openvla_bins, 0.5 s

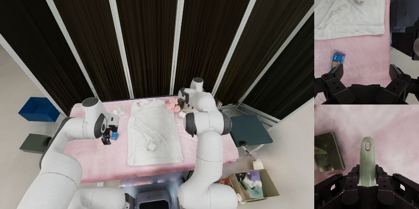R 302 18 1316, 2 60 80, 86 40 -32, 27. L -284 195 891, 2 63 77, 4 77 -63, 85. Camera 1124, -3 -62 -79

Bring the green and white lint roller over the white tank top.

73 138 60 129 136 140 1 128 128 128 128 128 128 255
